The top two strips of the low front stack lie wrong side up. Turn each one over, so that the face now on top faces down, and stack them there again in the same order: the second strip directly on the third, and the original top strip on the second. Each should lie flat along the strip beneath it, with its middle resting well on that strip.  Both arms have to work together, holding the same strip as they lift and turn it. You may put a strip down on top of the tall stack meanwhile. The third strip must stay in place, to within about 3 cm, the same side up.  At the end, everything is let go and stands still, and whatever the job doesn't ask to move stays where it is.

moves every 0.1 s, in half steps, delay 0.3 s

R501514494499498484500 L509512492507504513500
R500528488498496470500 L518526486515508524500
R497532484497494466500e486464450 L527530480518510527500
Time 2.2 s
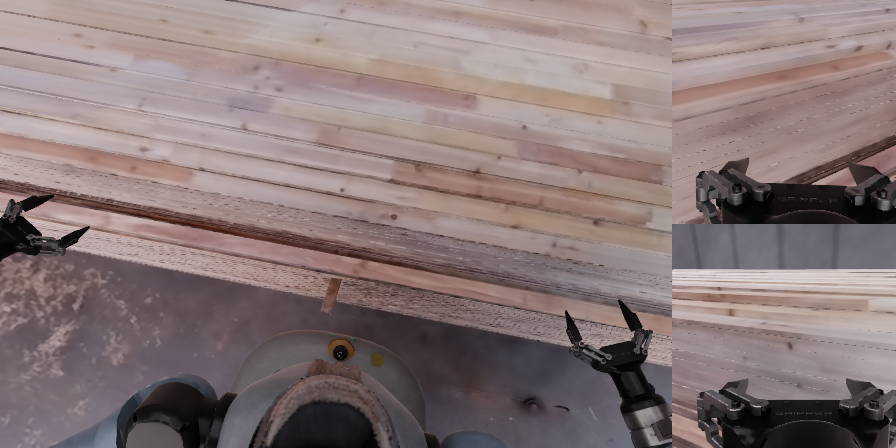C575 R620726271480527594598502520104e566745156 L370728317553558562578497437104e368700189

R497532484497494466500e490454439 L527530482518510527500e529500451
R494538481493494467500 L529528482518510527500e529498451
R494536483495494466500 L528534478516510527500
R495532485497494464500e478470462 L529530480516510527500
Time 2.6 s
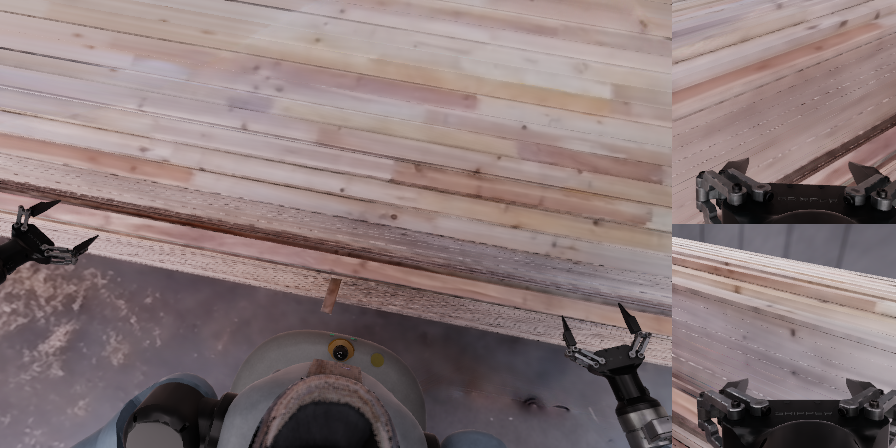C575 R620731269484531594595481523104e563742151 L372733314546559566573517434104e372702182

R497532484497496466500e477464458 L529530482516510527500
R494538483495494466500 L529530482518510527500
R495534485497494466500 L529530482517510525500
R495532485497494466500 L529528482517510525500
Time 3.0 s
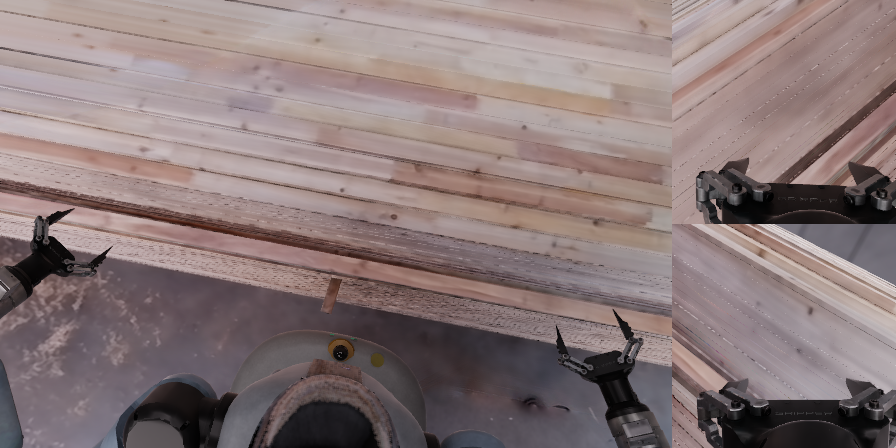C575 R620738266490537592586456527104e559737144 L376740311538559571562540433104e379703173

R495532485497494466500e467480478 L529528484518508527500
R495530487497494466500e467476476 L529528484517508525500
R493534483497494466500 L531528484517510525500
R495532485497496466500 L527528482518510527500
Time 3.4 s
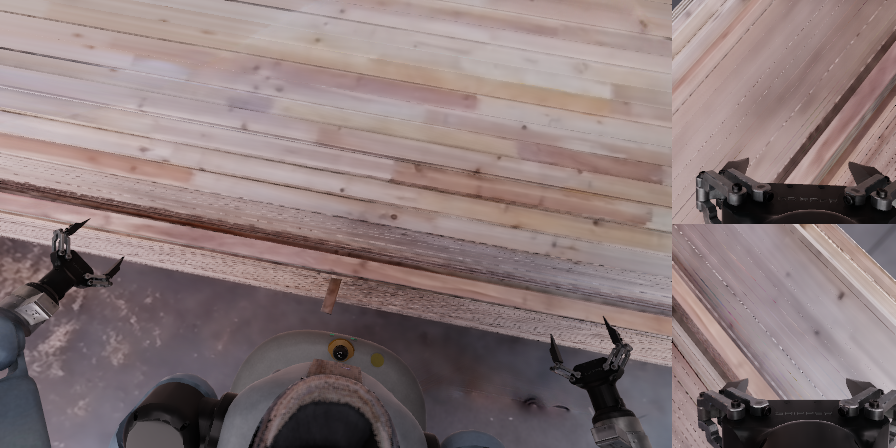C575 R621745262496541591570436531104e553735141 L381746307530557576547560436104e388707165

R497530486498496468500e461486487 L529526484517510525500
R496526491499494465500e468478484 L527526484517510525500
R493534483497494466500 L527528484519508525500
R492520491499496484500 L519516492511504512500
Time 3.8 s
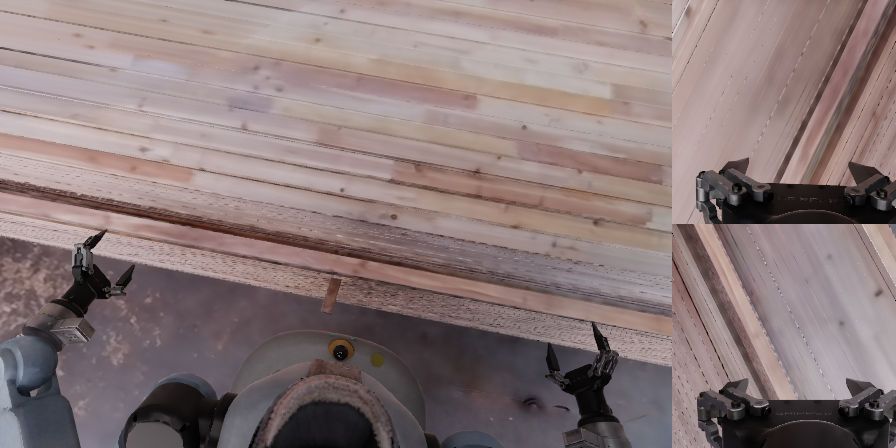C575 R621752259505543590550421535104e544733139 L385752303524553581528576442104e400711158

R497512496501498485500e489482486 L517512494508504511500e511482484
R501516494500496478500e487478484 L515514493512506518500e510472480
R491524487496496480500 L519524484509506515500
R496514493498498490500 L513512491505504507500
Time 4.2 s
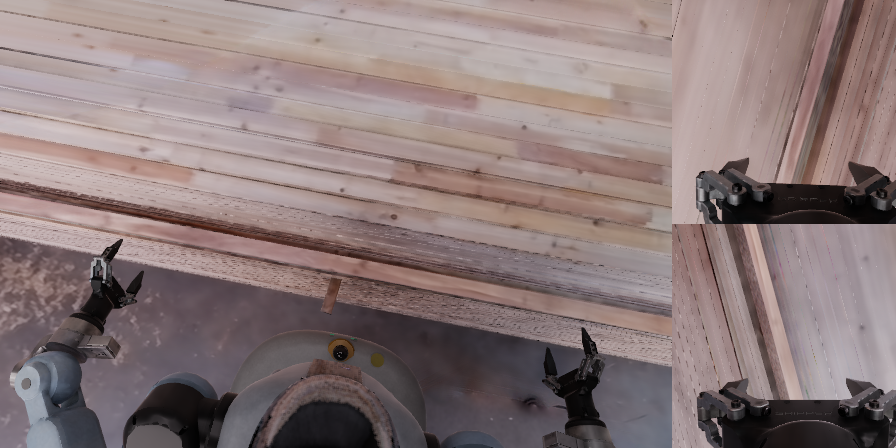C575 R620756257510542590531413537104e538731138 L389757301520548586513585449104e411716154

R498506498500498492500e502476481 L507508496505502505500e488468490
R502508498500498490500e507468474 L505508495506502509500e479456488
R496516493498498492500 L508518488502504508500
R499514494500500492500 L507512493503502505500
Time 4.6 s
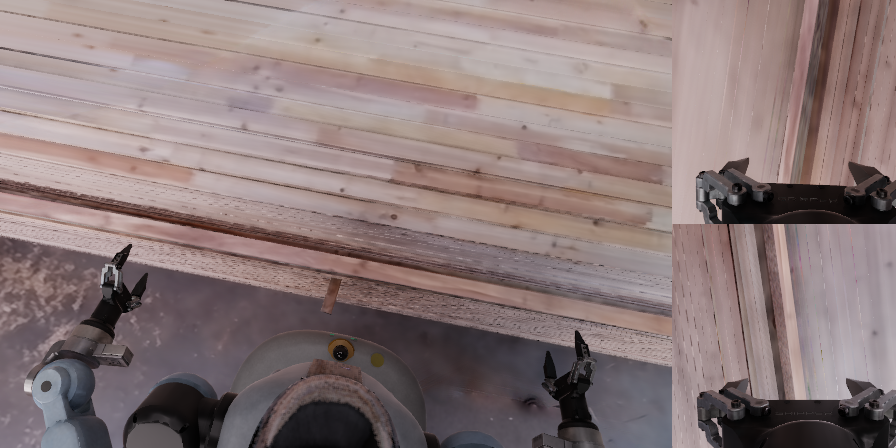C575 R620759255514542590519410539104e534729137 L392759299519544588503589455104e414713152

R499510496500500492500e506472478 L505510495503502505500e482468493
R500508498500498492500e520456467 L505508497505502505500e470454494
R494516491496498493500 L506514491502502508500
R497512495 L504512491
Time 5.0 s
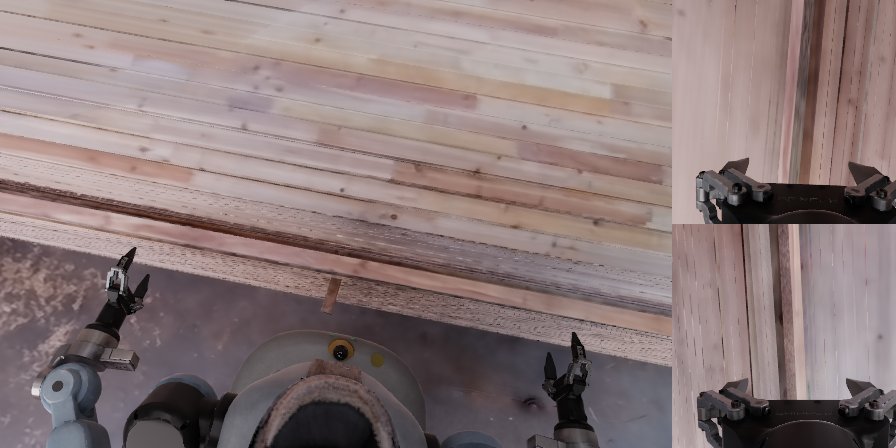C575 R620761255516540590512409539104e534726135 L393761298518542589497591458104e413708150

Re515476483 L504502497e480472500
Re519476482 Le476472501
R497504496 L504502497
hold
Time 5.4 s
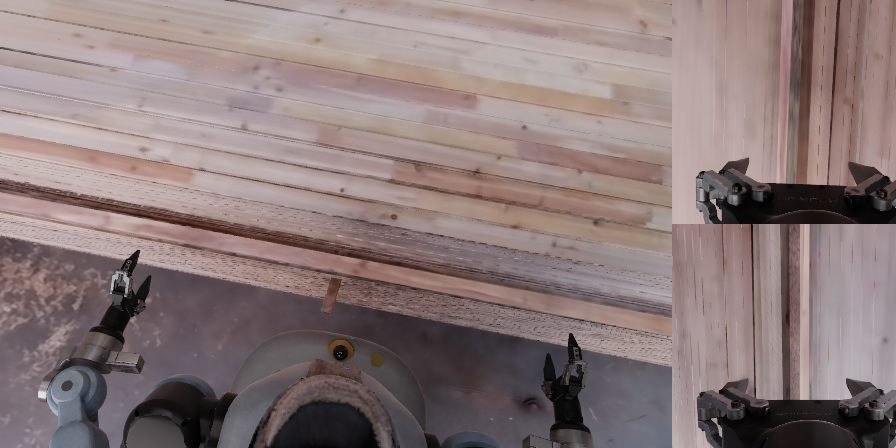C575 R620763254518540590508408539104e535722131 L394762298517541590493591460104e410704149

hold
hold
hold
R502502510486500501494 L502500510486500503494
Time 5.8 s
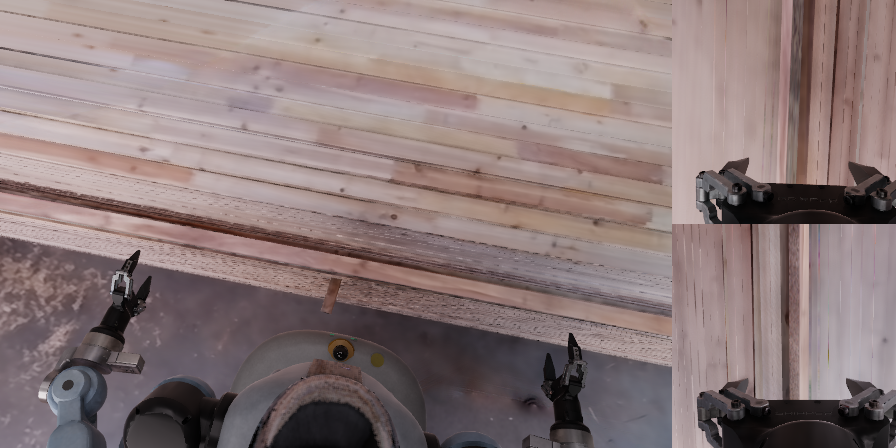C575 R620763254517541590508409540104e539718129 L394763297517541590493591460104e406700150

R504502520470500504494 L504502520473502506494
R498492531468496504489e620436468 L511494526469504508489
R498492529468496504492e628438478 L509496525469502508492
R492504522467496507488 L511496526469502506488
R497496527468496504492 L509496527469502506492
R502496528468496504489 L507494527469504508489
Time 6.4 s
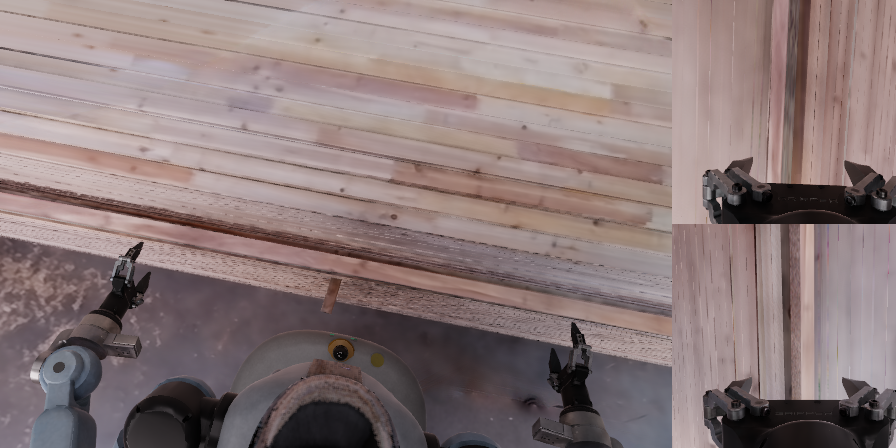C575 R622763257516558580512418557095e554712126 L394764301515558580490581442095e396696155

R502492530470498504492 L505496525469504508492
R502494520484498501495 L504494520485502505495
R502494518486498501492 L502496518487500505492
R503500514478500504493 L500502512478500504493
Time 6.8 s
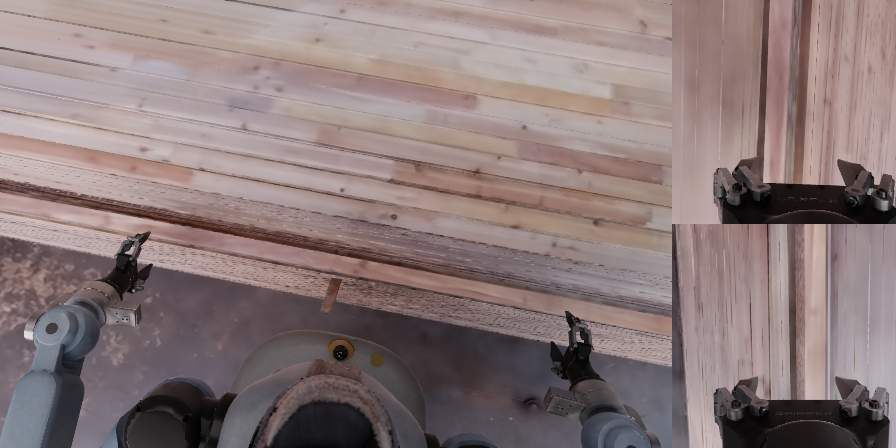C575 R622765262512577563516436575083e578707130 L396764305513577563487564424082e379693168

R504494520482498504495 L502496520483502506495
R506498511490500502500 L496498513491500504500
R506500509492500500493 L500500508492500502493
R502500510488500502493 L498500509488500502493
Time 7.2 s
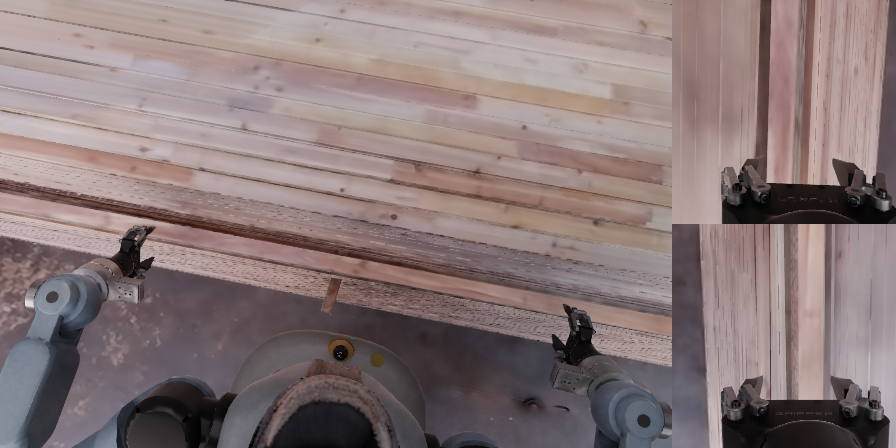C575 R622764265509585552517448584074e594705138 L397764308511585551484552416074e369691181

R500500512488500502495 L498498513488500502495
R504500509488500500500 L499498515488500502500
R502500510486498503500 L498500513486500503500
R504500507492500502500 L498500509492500502500
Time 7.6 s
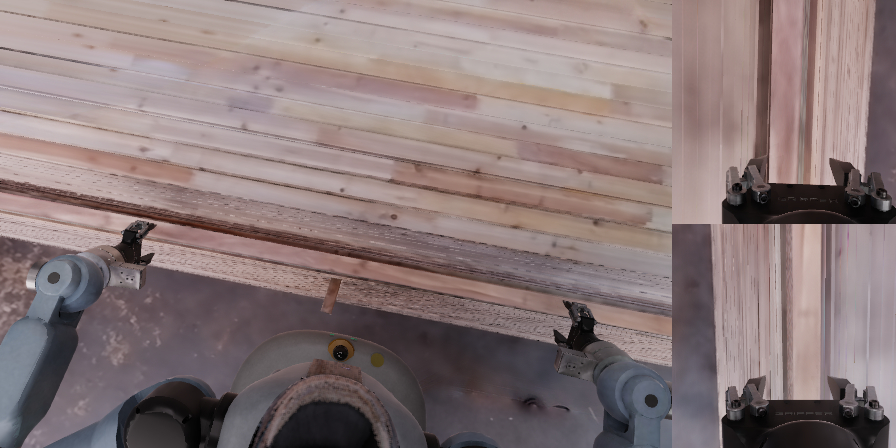C575 R622764267508589545517455587068e603702144 L397764310509589544483545412067e365690190

R505500503e511486506 L495500505
Re504490499 L496500501
hold
hold
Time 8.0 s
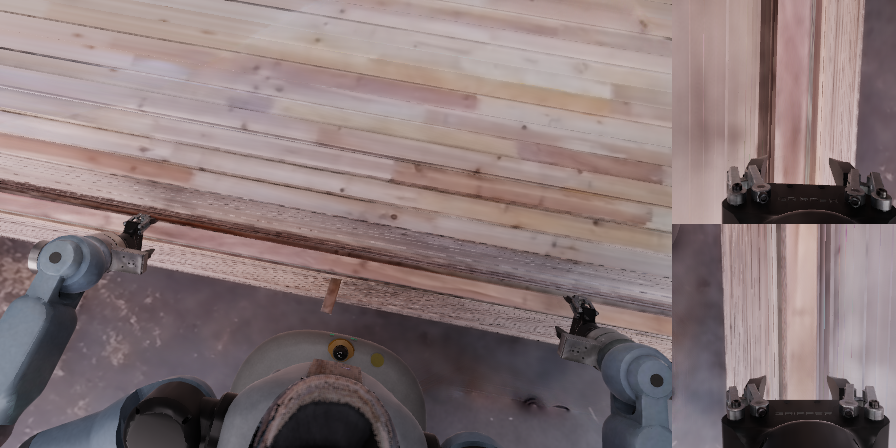C575 R623764268507592539518461590067e610699149 L397764312508592538483539410067e361688198

hold
R500504502488498502500 L500504502488500502500
R501508506476498505500 L501508504478500504500
R506508511475500505495 L498506511475500507495
R506510509475500505495 L498508509475498507495
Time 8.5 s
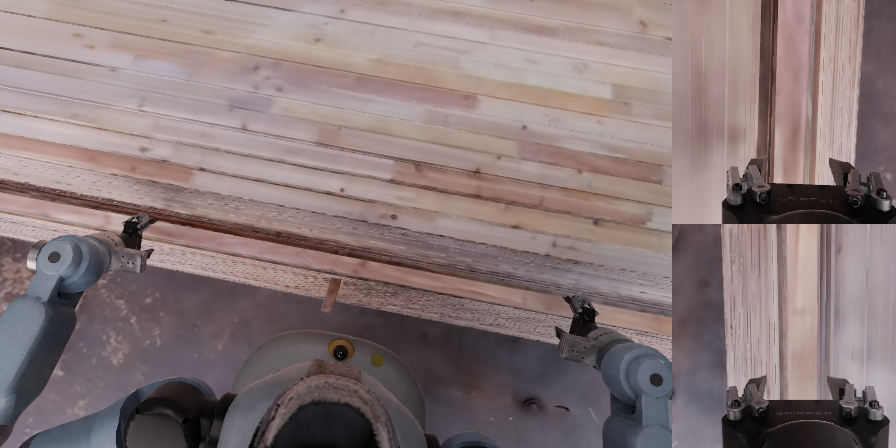C575 R622764268507593537518463591067e612697151 L397764311508593536483537409067e361688200

R508512509474500503495e552436575 L498510511476500505495
R508514509476500503500e544436575 L497514507476500505500
R507520503484500501500 L495518507485498505500
R506522501492502502500 L497522505492500502500
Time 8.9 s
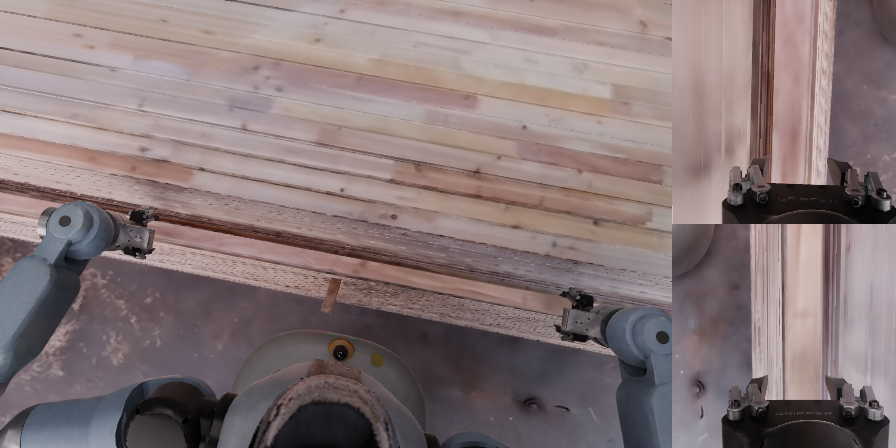C575 R622766270503598519518481596063e623689165 L397766312504598519482519404063e357683216

R502520498 L498522498
R502516500498500500495 L498516498498500500495
R500514500498500500495e504488509 L500514498498500500495e500488510
R500512500 L500512500e500488510
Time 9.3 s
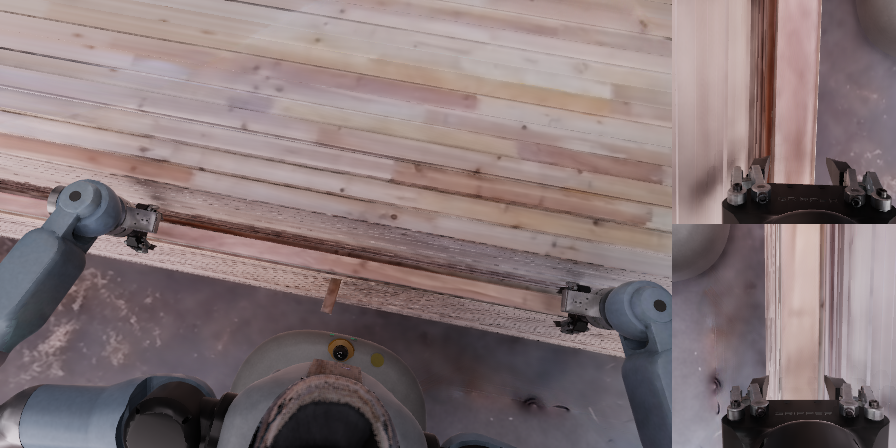C575 R623769271501600510519490598062e629681175 L397769314503600509482510402061e356680227

R502510500 L498512500
R502510500 L500512500
R500510500 L500510498
R500508500 L500508498
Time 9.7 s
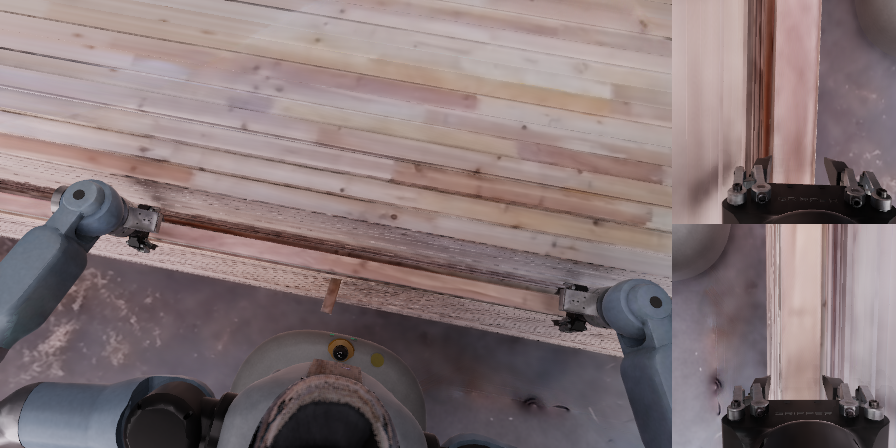C575 R623771271501600509519491598057e629680176 L397771314503600509482509402057e356678228

R500506498 L500506500
R500504498 L500506498
R500502498500500500460 L500504498500500500460
R500502498500500500460 L500504498500500500460
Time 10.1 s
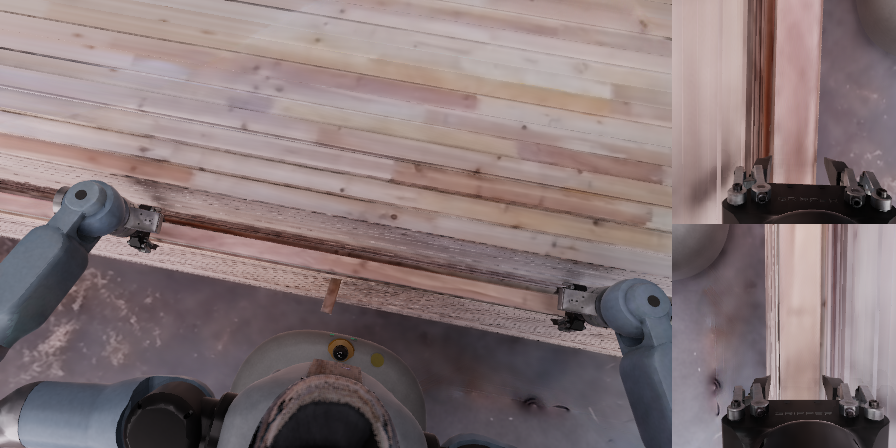C575 R623773271501600509519491598057e629679177 L397773314502600509482509402057e356678229

R500502498500500500460 L500502498500500500460
R499504496498500500460 L499504494498500500460
R499502496498500500460 L499504494498500500460
R499502496498500500460 L499504496498500500460
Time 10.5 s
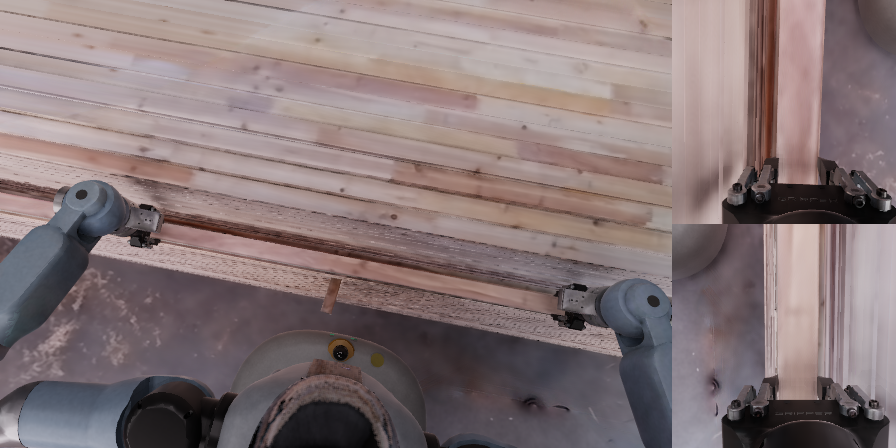C575 R623773272501600510519490598041e629679177 L397773315503600509482510402040e356678229

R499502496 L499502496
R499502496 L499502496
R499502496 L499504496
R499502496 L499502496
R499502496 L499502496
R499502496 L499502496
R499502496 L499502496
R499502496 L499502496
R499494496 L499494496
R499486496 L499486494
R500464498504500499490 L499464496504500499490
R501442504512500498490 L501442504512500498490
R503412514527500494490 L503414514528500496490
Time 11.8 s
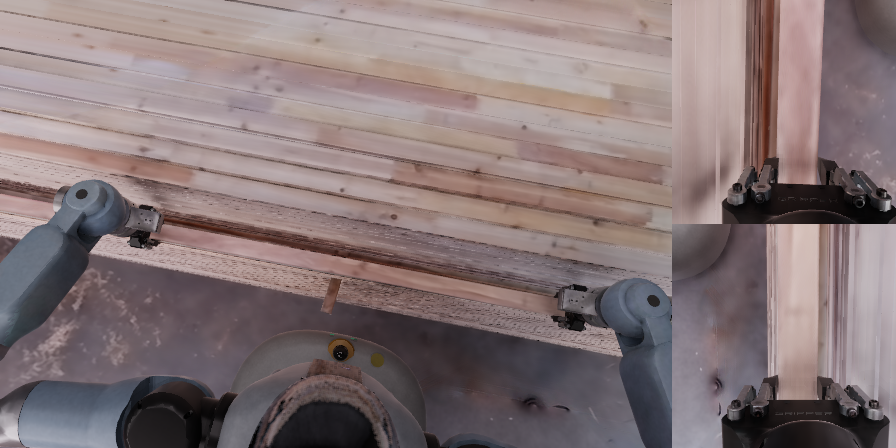C575 R623773270501600508519492598041e629680176 L397773313502600507482508402040e356678228

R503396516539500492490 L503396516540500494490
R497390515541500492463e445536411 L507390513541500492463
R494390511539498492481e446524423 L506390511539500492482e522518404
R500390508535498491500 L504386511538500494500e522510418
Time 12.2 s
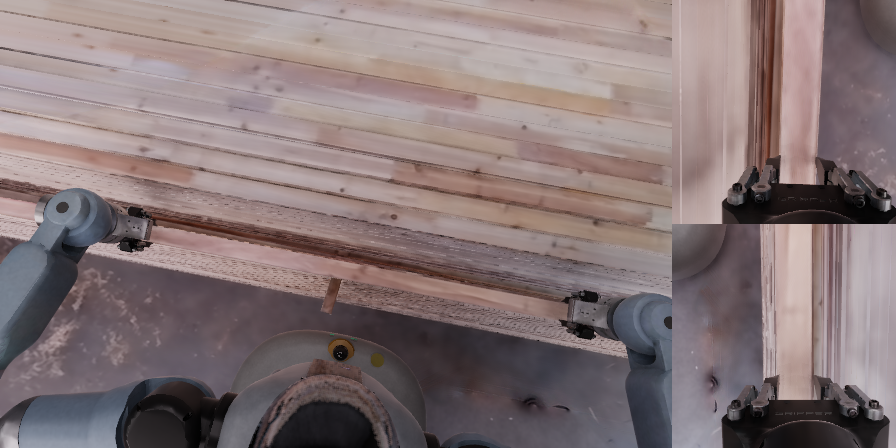C575 R624761269503598518519482597029e624685166 L396761312504598518482518403028e357681217

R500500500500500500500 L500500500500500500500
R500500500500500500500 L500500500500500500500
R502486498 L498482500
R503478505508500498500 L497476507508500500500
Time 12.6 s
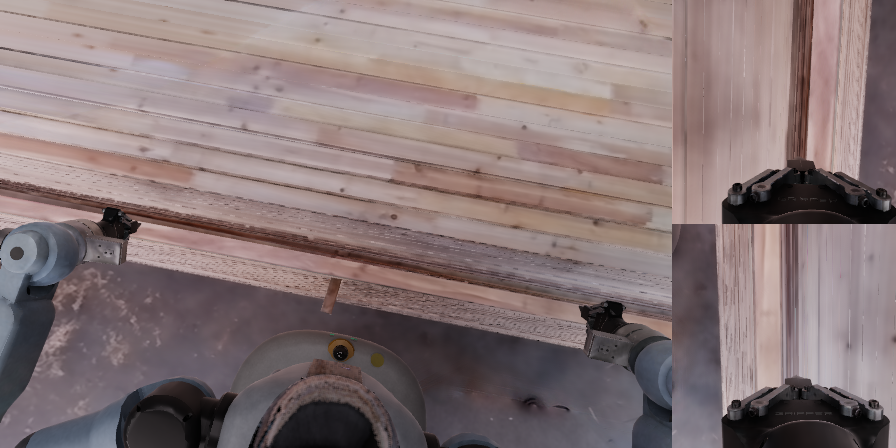C575 R623743270507592538518461590000e614692152 L397743313508592538484539409000e361686199

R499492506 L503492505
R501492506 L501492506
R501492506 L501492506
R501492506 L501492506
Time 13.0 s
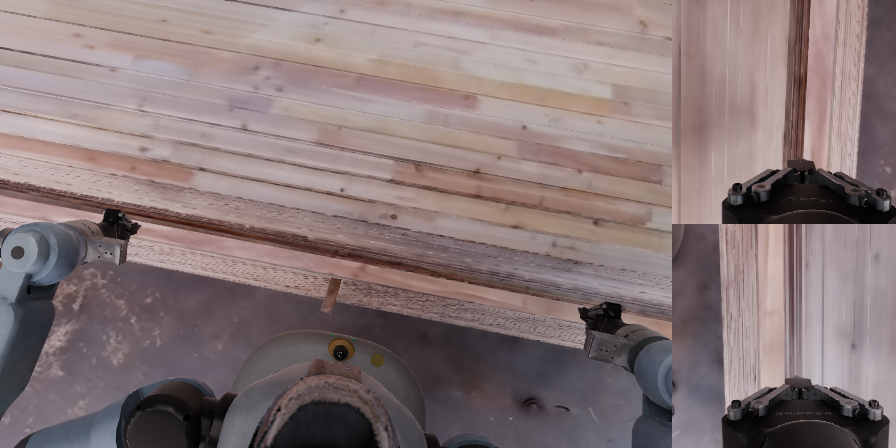C575 R623743269506592538518461590000e614692152 L397743312508592538484539409000e360685199

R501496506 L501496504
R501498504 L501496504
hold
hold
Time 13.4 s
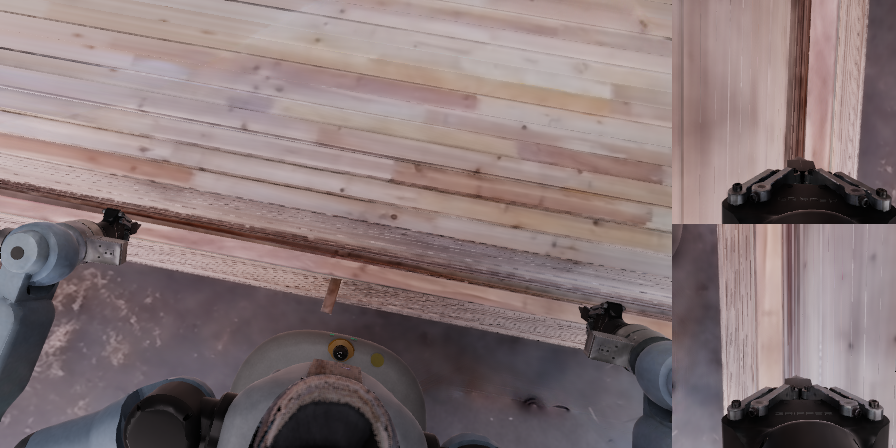C575 R623743269507592539518460590000e614692152 L397742312508592539483540410000e360685199

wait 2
R498526500492500500540 L500528500492500502540
R494552501484498501540 L502554498485500505540
R495542497488498502534 L499542496488500502533
R501538494488502502537e517462515 L499538496490500502536
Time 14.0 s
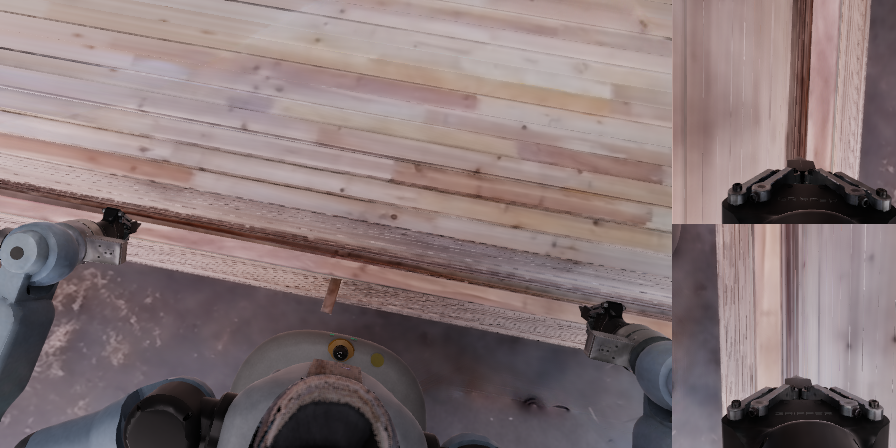C575 R623743270507592539517461590004e615691152 L397743313508592539483539410004e360685200

R503542495488502502526e521456522 L498542498488500502526e490470533
R503542493486500501516 L499544496486500503516e491468536
R503526493492502502505 L495526495490500502500
R501522496494500501500 L497520496494500501500
